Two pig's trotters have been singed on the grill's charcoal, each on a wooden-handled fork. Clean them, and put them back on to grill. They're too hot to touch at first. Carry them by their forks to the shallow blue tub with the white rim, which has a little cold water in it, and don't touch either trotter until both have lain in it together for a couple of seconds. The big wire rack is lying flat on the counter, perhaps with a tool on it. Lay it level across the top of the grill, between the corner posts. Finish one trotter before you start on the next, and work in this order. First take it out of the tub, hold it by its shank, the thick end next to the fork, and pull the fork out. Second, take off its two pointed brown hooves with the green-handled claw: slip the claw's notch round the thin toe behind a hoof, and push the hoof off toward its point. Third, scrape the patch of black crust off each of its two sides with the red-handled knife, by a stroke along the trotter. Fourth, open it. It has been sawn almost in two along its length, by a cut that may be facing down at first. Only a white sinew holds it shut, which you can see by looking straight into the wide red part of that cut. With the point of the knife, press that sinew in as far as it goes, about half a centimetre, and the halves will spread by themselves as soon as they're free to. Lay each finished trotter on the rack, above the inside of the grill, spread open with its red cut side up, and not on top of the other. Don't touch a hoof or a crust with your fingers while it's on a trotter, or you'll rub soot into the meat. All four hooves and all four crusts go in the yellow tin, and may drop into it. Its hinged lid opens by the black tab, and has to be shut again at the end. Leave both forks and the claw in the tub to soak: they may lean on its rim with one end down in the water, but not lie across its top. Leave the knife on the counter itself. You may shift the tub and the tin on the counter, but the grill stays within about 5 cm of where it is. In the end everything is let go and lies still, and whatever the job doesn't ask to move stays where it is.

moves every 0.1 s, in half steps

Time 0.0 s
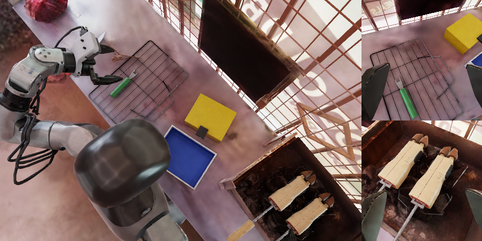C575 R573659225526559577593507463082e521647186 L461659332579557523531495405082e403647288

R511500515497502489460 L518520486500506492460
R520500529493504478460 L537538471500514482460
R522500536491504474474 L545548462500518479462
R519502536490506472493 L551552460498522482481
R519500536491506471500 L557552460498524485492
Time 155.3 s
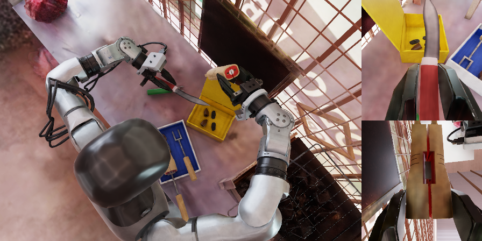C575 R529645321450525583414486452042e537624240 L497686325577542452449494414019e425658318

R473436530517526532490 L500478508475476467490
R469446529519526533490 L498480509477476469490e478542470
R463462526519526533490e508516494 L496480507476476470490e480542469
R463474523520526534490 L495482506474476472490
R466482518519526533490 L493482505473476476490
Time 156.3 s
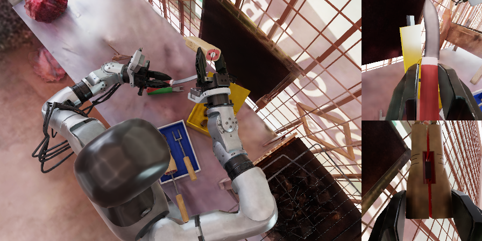C575 R518637330484490598414452481042e539632243 L495680328598494479478473406019e417672304

R462484506519522536490 L488476492473476476490
R459484507521520537490 L486472485470476476490
R472484502517512523490 L483462474472478475490
R491482495512506511490 L484458470472482475490
R504482493509502502490 L489466474482488481490
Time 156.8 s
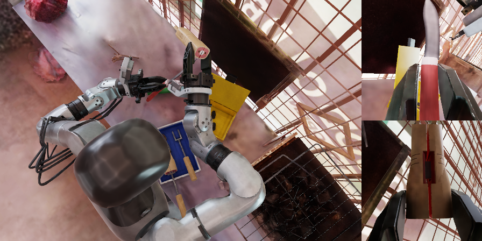C575 R512636332501481598424436488042e535637252 L492673325596472501488456411018e413675293

R494488495 L492472476485494487490
R493490496 L492478476490496491490
R493490496 L492480476488496492490
R491490495 L492482479491496492490
R491490495 L493486481490496494490
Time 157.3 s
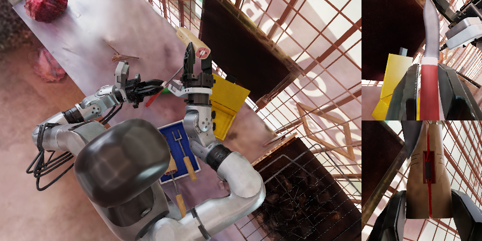C575 R512636332502480598424436488042e535637252 L490668321594466507489451413018e411675288

R491490495 L493488483491496495490
R493490496 L495490482491498495490
R493492496 L496490483491498495490
R494492498 L495494485491498495490
R494492498 L497498489494500498490
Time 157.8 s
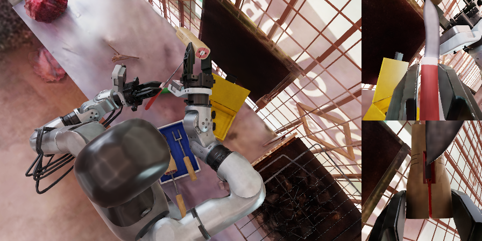C575 R512636332501480598424436488042e535638252 L489665319592462511489449415018e410675284

R493492496 L498502490
R494492498 L500504492
R494492498 L498504493
R494492498 L498504493
R494492498 L498504493
R494492498 L498504493
R494492498 L498504493
R494492498 L500504492
R494494498 L500502494
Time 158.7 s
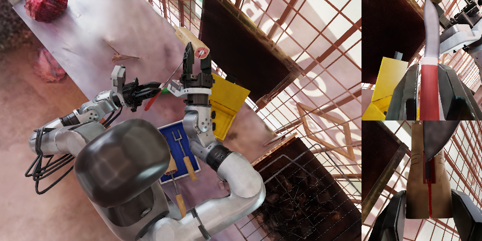C575 R512635332501479598424436487042e535638252 L489665318592462511489448415018e410674284

R497496497 L501502496
R499498499 L500502497
hold
hold
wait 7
L499498504501502501490
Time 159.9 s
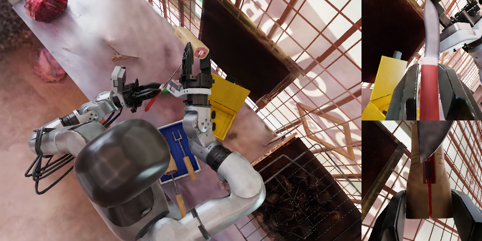C575 R511635331500478598424436486042e535638252 L489666318592462511488447416019e410674284

L496496510503504503490
L495496512
L494498516502502504490
L494498516502502504490
L495498514
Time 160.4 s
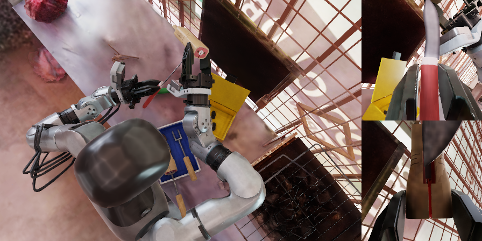C575 R511635331500478598424436486042e535638252 L488664319593464507486449415018e409672287

L494498516504500504490
L493496517504502504490
L494498516504502504490
L494496519504502504490
L494496519504502504490
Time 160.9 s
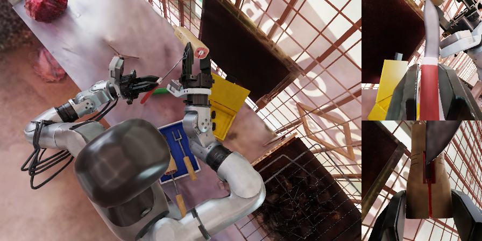C575 R511635331500478598424436486042e535638252 L487663322594466504485450414018e409670289

L494496516
L493496517503500503490
L493494517504502504490
L494496519504502504490
L498494514
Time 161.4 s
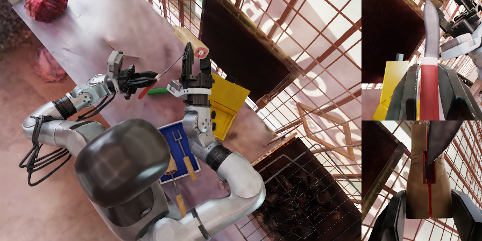C575 R511635331500478598424436486042e535638252 L486662324595468500484452414018e408668292

L502492513
L506488511
L509486511
L509486511
L509486511
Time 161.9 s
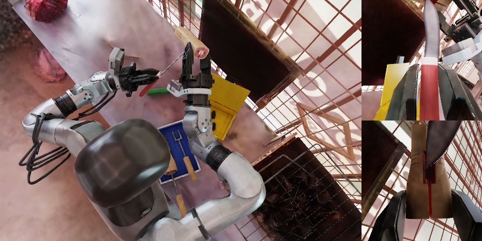C575 R511635331500478598424436486042e535638252 L488661325595468500484452414019e409667294

L509486511
L509484511e507510504
R494504500 L509484511e507512504
R493506502 L508484512
R493506502 L508484512
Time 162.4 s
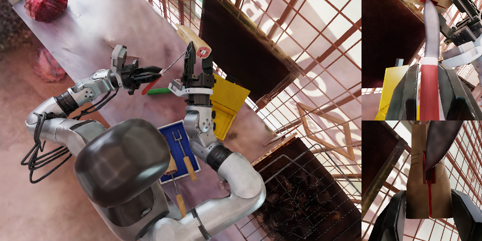C575 R513634331502477597424436486042e535638252 L490659326595469500484452414019e410669295

R493506502 L509484511
R492506500 L509482511
R489508501 L509482511
R486508501 L506484511
R483510501496496499490 L502486513
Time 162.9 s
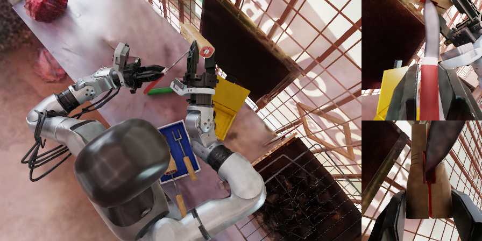C575 R515633331504476597424436487042e535638252 L491657326595469499483451414019e410668297

R482510502496494499490 L496492510
R482510502496494499490 L492496509503494497490e504516490
R482510502497494497490 L489500506503494497490e502518486
R483508501497494497490 L489504506504494498490
R487506499 L489504506506496500490
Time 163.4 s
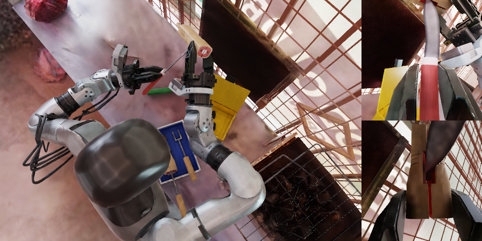C575 R513634331503477597424436487042e535638252 L490658326595469500484450415019e410670295

R489506501 L488506505506496500490
R492506500 L488508505
R496504502 L487510502
L489510503
L487512502
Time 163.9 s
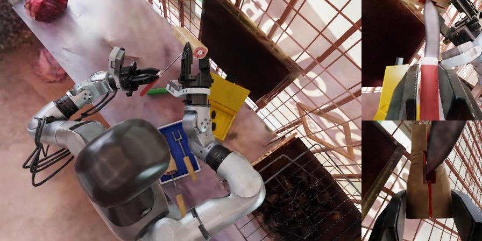C575 R511635332499478598424437486042e535638252 L488660325595467500484452414019e410671292

R506498500 L487514502
R506498500 L487516502
R506498500 L487516502
R506498500 L487516502
R506498500 L487516502
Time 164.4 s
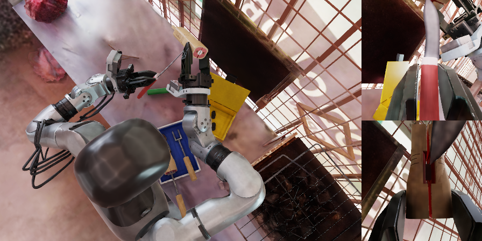C575 R511635332499479598424437486042e535638252 L485662324594467500484452414019e409671290

R506498500 L489516501
R504498498 L489516501
R503498500 L489516501
L492512503
L496508504
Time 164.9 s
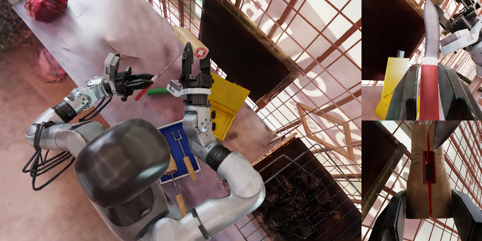C575 R511635331500478598424436486042e535638252 L484665324594467500484452414019e409671288

L498506506
L499504504
L498504506
L498504506
L499504504
L499504504
L499504504
L498502506
L498502506
L499502504
L499502504
L499502504
L499502504
L499502504
L499502504
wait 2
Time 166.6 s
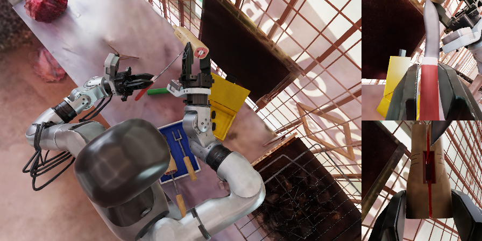C575 R511635331500478598424437486042e535638252 L483665324595468501485452413019e409671288

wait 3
R516498485499502516490 L481524497502500504490
R534496471498504530490 L464548492503500508490
R535496470498504530490 L463550491503500508490
R533500465496502534490 L473548503508500521490
R537500461497500540490 L481548518513498530490
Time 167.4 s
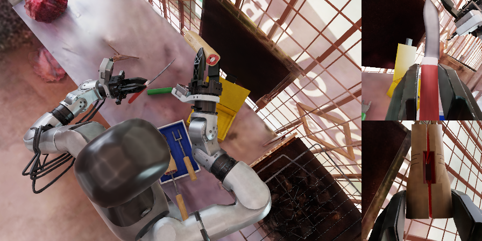C575 R519635326509481598437423490042e538639246 L478674324597476501490455411019e408671285

R550498453498502547490 L480554528518496540490
R548496452500502548490 L481554531521496540490
R544500451503500548490 L479554532519494541490
R548500449503502548490 L478554534519494541490
R549502448504502547490 L478554534519494541490
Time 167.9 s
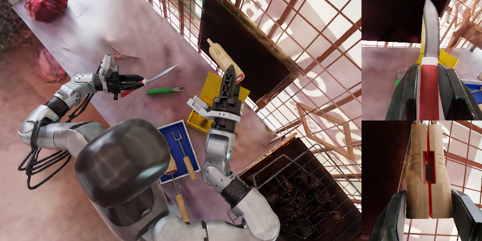C575 R534635315521486597468406494042e542644232 L474685331600505503504467406019e407667289

R548502446505504545490 L478552534519494541490
R525500466505500531490 L484536524513496528490
R525500466504500528490 L486534522513496528490
R534506458506502532490 L483540525515496532490
R533508463503504527490e493526456 L487532521511498526490
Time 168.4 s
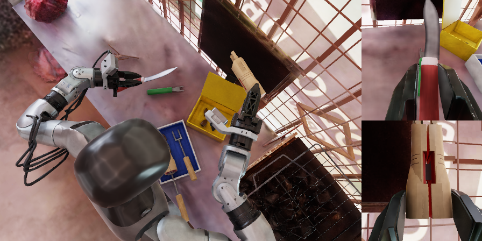C575 R545637305531491595494400493042e542647220 L471693336596527507513480403019e407664292

R525504463507504528490e491526459 L483536522513496528490
R530506457507506531490 L482542527513494530490
R530508460504506525490 L484536521511496526490
R529506459506506527490 L483538522512496529490
R528510453507506531490 L483540525515496532490
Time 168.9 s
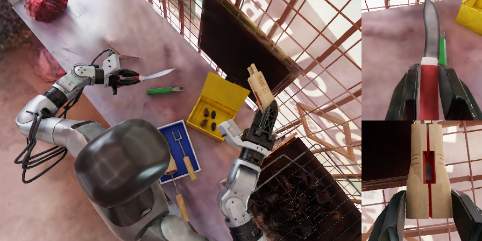C575 R553640296540497592515402490042e539651211 L468700340589544513518492402019e407663295

R526512459506506527490 L484534521513498528490
R522506458509508526490 L487538515508498521490
R524510449509510529490 L490544515507498517490
R522512458506508524490 L492536512505498512490
R519506455507510525490 L493538505503498508490
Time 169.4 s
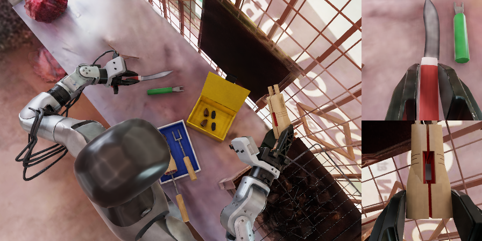C575 R560645285549504587534407485042e535653202 L466708343582555517520500402019e408664297

R520508451509510529490 L496544502
R529524432508518539490 L497534500
R526518432511518539490 L494522500
R522514434511518539490 L496506499
R522516434508518539490
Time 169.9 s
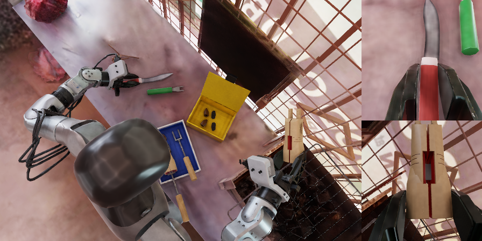C575 R567649270559514580556422472042e529658195 L466713344581556518521501402019e410667297

R519520434508518539490
R519522434507518541490
R519524434507520541490
R519526434505520542490
R517530432504520544490
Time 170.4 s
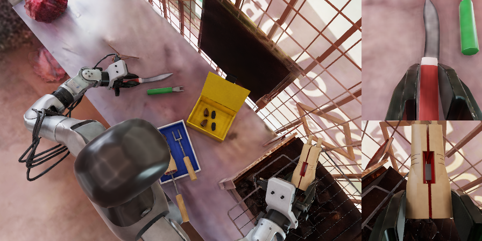C575 R572652256565527571571444457042e525661193 L466713344581556518521501402019e410667297

R516530434504520544490e488486484
R516528437504520544490e491480484
R515526438504520544490
R518524438504520544490
R518528438503520545490
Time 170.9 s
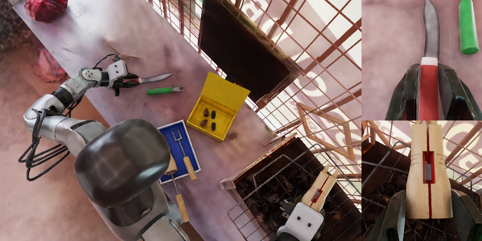C575 R576656242564545562576470443042e524657190 L466713344581556518521501402019e410666297

R518528438501520544490
R516528440501520544490
R515528444501518541490
R513526452501514535490e491454486
R509524463500510527490e489460488
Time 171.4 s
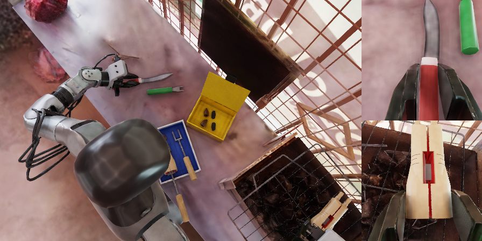C575 R580661230558561554572492431042e524651189 L466713344581556518521501402019e410666297

R505520486501502514490
R503520497
R499524501497498503490
R497530500
R497526500
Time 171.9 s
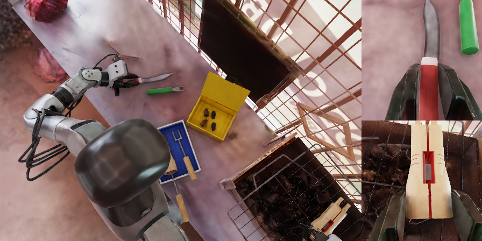C575 R581665227555564553570498429042e523650188 L466713344581556518521501402019e410666297

R497526500
R499524501497498500490
R499520501
R497516500e493490493
R499508501e493486493
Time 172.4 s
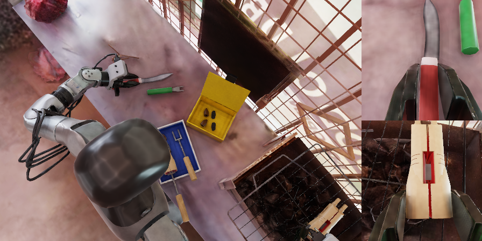C575 R581668227555565552570498429042e522651187 L466713344581556518521501402019e410666297

R496504504
R500496506
R497500503
R497502503
R497502503
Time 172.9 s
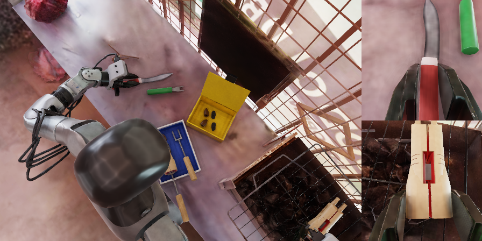C575 R581668227555564553570499429042e522650187 L466713344581556518521501402019e410666297

R497504503
R496504502
R496504502
R497504503
R496504502
R496504502
R496504502
R496504502
R496504502
R496506502
R496506502
R496506502
R496506502
R496506502
R497502503
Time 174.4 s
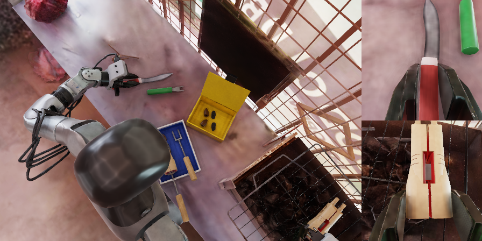C575 R581668227555565553570498429042e521650187 L466713344581556518521501402019e410666297

hold
hold
hold
R500508500
R500514500
R500516500
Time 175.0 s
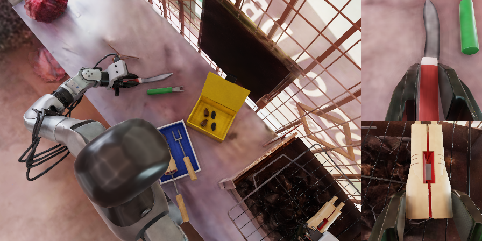C575 R581669228554565553571498430042e521650186 L466713344581556518521501402019e410666297

R500518500
R501518499
R500518497
R501518496
R501520496
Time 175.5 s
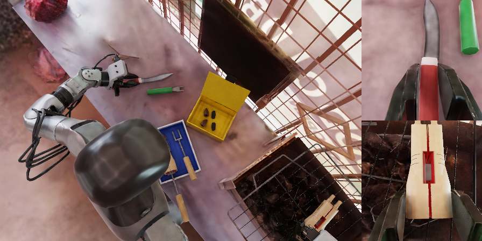C575 R581671229555563555572498431042e521652186 L466713344581556518521501402019e410666297

R500500500500500500490
R500500500500500500490
hold
hold
hold
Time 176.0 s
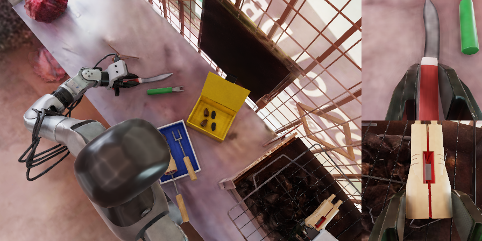C575 R581671229555563554572497431042e521652186 L466713344581556518521501402019e410666297

R501502499501500501540 L500500500500500500517
R500502497500500500540 L500500500500500500517
R500502497500502500534 L500500500500500500514
R500502497500502500514
hold
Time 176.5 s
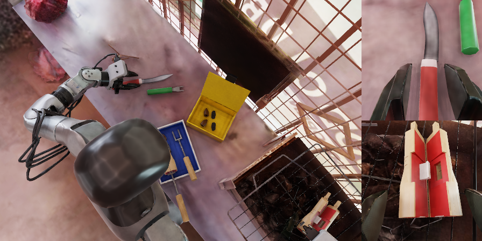C575 R581671229555563555572497431081e520653186 L466713344581556518521501402034e409666297

hold
hold
hold
R499472504507498493500 L494470498
R499442510515498484500 L488442495
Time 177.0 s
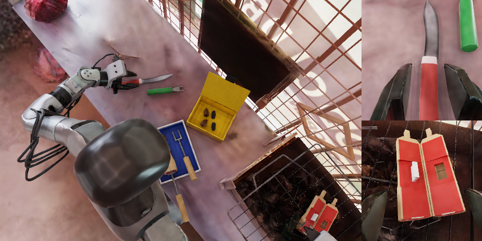C575 R581670229556562555572497431081e520653186 L465713343580557518521502402034e409666297

R494442540517490475484 L510436477497512497506
R485460565514486475484 L535446461495520493506
R484476572508484475491 L541464454494524495500
R480488576504482477500 L545476446493524496500
R481494579503482476500 L552480442491528498500
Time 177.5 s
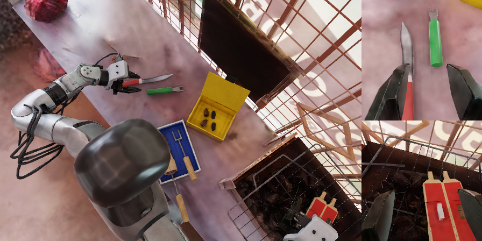C575 R579661241561543566577488437065e522658188 L470703335582557504506499400040e407658298

R478494582503480476500 L553484437490528499500
R476494581500480476500 L554488436490530499500
R475492579499480475500 L557492436490530499500
R476492575499482475500 L557492439490528499500
R476492572496482475500 L557492436489528498500
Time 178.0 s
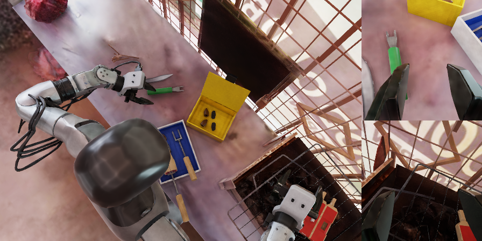C575 R574658258558531576582474448065e525660192 L482700322580558482482494402040e410656304

R474492571494482473500 L554492433487530499500
R475494564493484475500 L549492436489528501500
R471492563493484472500 L541492432489530501500
R470490564493484469500 L537490426489532501500
R472492555493486472500 L529490435489528501500
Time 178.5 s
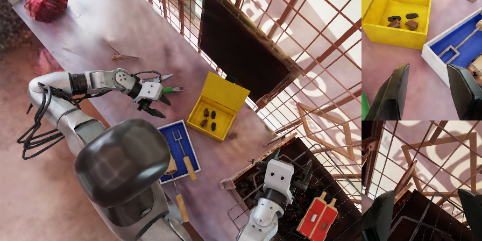C575 R568655272553522582580455460065e530659197 L493697309573556461459490409040e417655312

R472494553490488472500 L521490428489528503500
R471490554488488468500 L518488422489532503500
R473492546490488472500 L513490431490528502500e525516517
R474498541489490474500 L506492427490530505500e525522514
R471494544488490471500 L502492419490534505500
